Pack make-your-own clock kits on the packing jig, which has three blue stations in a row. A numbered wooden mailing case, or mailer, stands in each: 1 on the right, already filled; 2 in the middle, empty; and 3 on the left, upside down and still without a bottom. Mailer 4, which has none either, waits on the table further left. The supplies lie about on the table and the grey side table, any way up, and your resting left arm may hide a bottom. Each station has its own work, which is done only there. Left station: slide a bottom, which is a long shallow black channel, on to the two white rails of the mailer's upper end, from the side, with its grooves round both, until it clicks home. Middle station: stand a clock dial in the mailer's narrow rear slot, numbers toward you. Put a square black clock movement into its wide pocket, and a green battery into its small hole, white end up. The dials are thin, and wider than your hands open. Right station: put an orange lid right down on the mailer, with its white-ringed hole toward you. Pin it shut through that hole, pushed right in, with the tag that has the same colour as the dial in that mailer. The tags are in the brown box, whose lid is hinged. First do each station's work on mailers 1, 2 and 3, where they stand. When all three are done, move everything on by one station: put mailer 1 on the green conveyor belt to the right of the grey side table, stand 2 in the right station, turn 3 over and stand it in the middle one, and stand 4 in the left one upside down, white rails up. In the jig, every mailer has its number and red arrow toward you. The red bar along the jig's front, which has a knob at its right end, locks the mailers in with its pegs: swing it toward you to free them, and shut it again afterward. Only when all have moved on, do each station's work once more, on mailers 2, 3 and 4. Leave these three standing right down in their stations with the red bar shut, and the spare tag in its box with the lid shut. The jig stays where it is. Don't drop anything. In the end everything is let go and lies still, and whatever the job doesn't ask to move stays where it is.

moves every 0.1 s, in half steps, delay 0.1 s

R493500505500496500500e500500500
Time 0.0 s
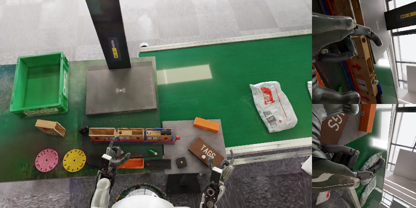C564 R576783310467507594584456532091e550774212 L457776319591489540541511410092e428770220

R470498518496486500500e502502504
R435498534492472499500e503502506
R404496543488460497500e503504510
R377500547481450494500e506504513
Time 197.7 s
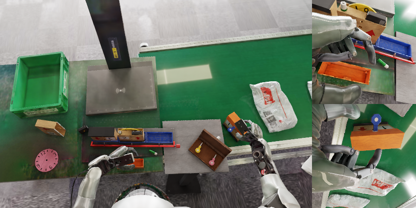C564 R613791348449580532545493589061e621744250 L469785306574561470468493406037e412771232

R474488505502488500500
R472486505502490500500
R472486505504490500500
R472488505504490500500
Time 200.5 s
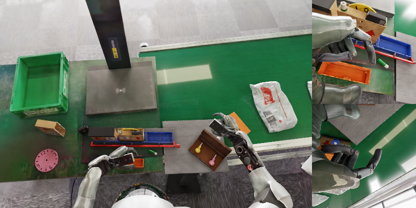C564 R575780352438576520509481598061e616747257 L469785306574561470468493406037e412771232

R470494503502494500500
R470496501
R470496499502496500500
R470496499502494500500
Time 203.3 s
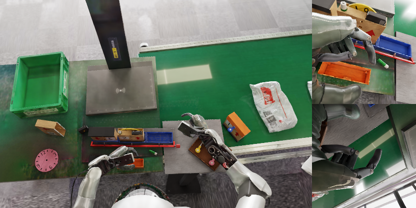C564 R534777350433574512494478597062e601754267 L469785306574561470468493406037e412771232

R470498499
R470500497
R470502497
R470500497500498500500
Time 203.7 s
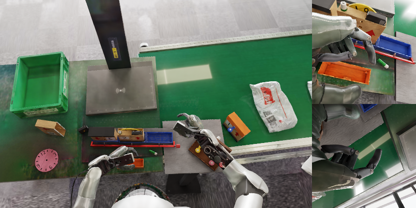C564 R528777350433573511493479598062e598755269 L469785306574561470468493406037e412771232

R470500499
R472502499
R472502499498500500500
R471502497
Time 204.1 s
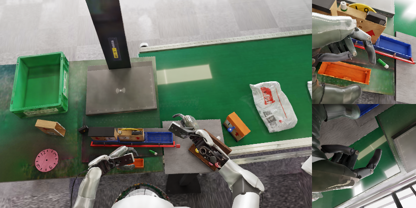C564 R522777349432573510492480598062e594756270 L469785306574561470468493406037e412771232

R471504497498500500500
R470504497
R470504499498500500500
R470502499
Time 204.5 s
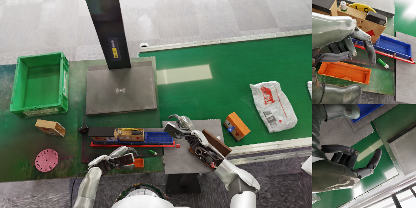C564 R516778348432573509493481598062e591757271 L469785306574561470468493406037e412771232

R474502499498500498500
R473504497496500498500
R471506497
R470506497498500500500
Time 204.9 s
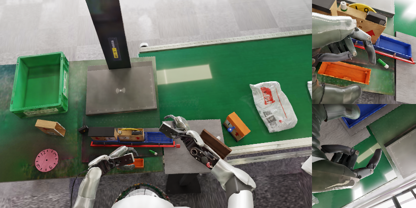C564 R510779347432573507493483598062e586758272 L469785306574561470468493406037e412771232

R470506497
R471506497496500500500
R471506497
R470504497496502500500
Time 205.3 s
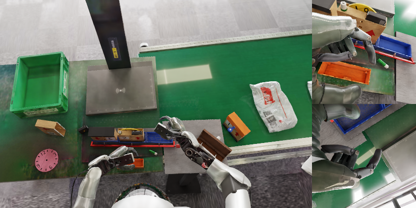C564 R505780347431572506493485599062e582759273 L469785306574561470468493406037e412771232

R471504497
R471506497
R473510497496502500500
R471510495
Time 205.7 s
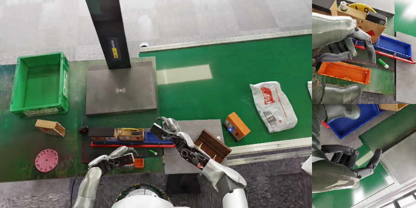C564 R499781346431572506495487599062e577760274 L469785306574561470468493406037e412771232

R471512495494502501500
R471514495494502499500
R471512493
R471510495496502500500
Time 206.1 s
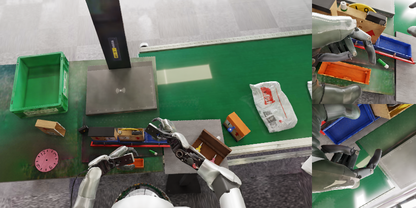C564 R494782345430572504496490599062e573761274 L469785306574561470468493406037e412771232

R473512495
R483510496
R488512497496500498500
R488514499494502499500
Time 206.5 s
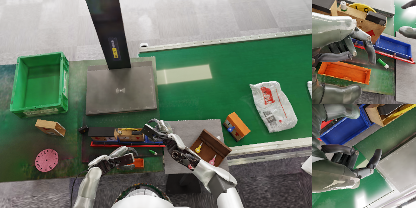C564 R490784345430571504497492600062e569761274 L469785306574561470468493406037e412771232

R484514498494502499500
R484512498496502500500
R488512497496502500500
R488514497
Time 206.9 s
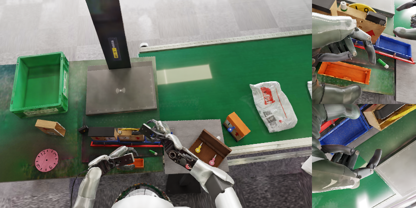C564 R487786344430571502498495600062e565761274 L469785306574561470468493406037e412771232

R490512497496502498500
R490510497
R492510497
R494510499498500500500
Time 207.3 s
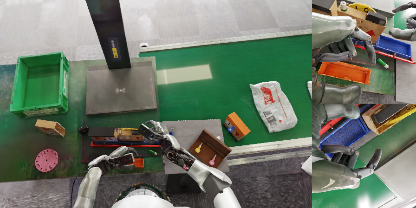C564 R485787344430571502499497600062e563761274 L469785306574561470468493406037e412771232

R494510499496502500500
R494510499
R494508499
R494508499498502498500
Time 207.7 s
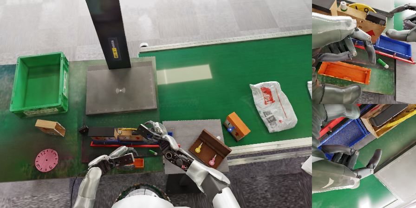C564 R483789344429571501500499600062e561761274 L469785306574561470468493406037e412771232

R492508499
R492510499498500500500
R494510499496500500500
R496508498
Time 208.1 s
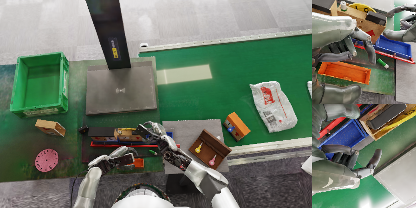C564 R482790344429571501501500600062e559761274 L469785306574561470468493406037e412771232

R498506500
R498508500
R500506500
hold
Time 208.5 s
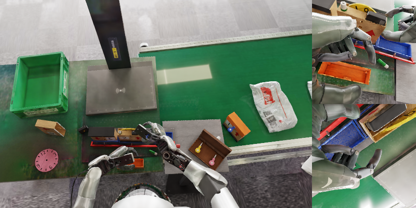C564 R481791344429571500501501600062e558761274 L469785306574561470468493406037e412771232

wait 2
R498508500
R496514502
R492516501
R492514501
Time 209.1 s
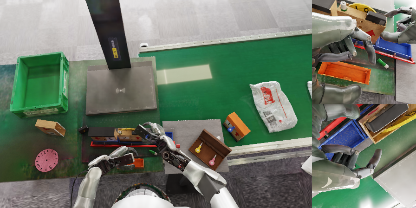C564 R481793344429571500501501600062e557761273 L469785306574561470468493406037e412771232

R492510501502500498500
R494510501
R494508499
R496508500
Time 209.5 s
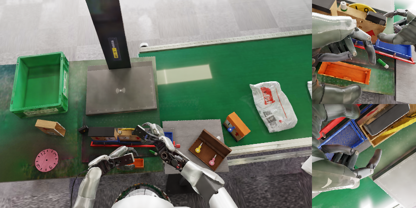C564 R479795344430571501501500600062e555761273 L469785306574561470468493406037e412771232

R496508500
R496508500
R494508501
R494508501
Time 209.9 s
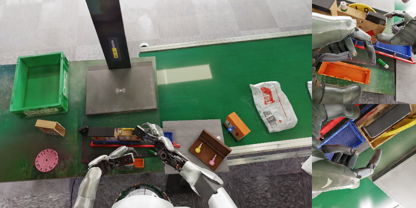C564 R479797344430571501501500600062e553761273 L469785306574561470468493406037e412771232

R494508501
R496508500
R496508500
R496508500
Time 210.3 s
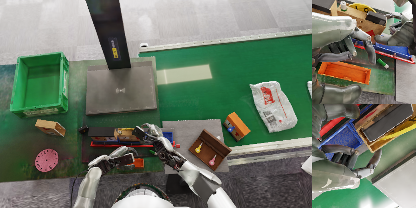C564 R478798344430571501501500600062e552761273 L469785306574561470468493406037e412771232

R496504500
R498500500500502500460
R498500502500502500460
R498500500500500500460
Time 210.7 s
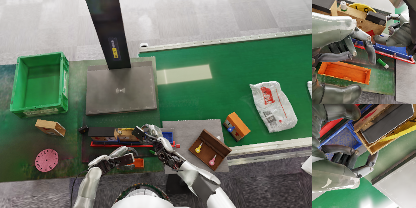C564 R477799344430571501502500600042e551761273 L469785306574561470468493406037e412771232

R500500500500500500465
R500500500500500500465
R500500500500500500465
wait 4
R500488500
R500476500
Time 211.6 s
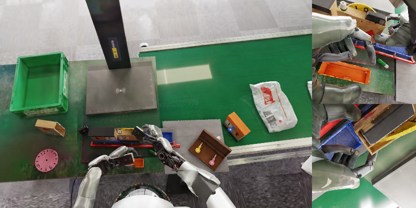C564 R477799344430571501502500600039e551761273 L469785306574561470468493406037e412771232

R498468500
R498466500
R498464502
R498466502
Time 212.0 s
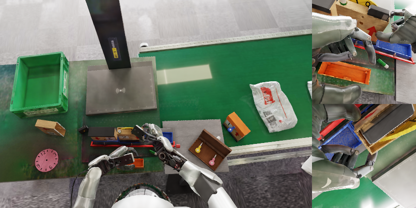C564 R477794344430571501502501600039e553761274 L469785306574561470468493406037e412771232

R498478504
R498490502
R500494502
R500494502
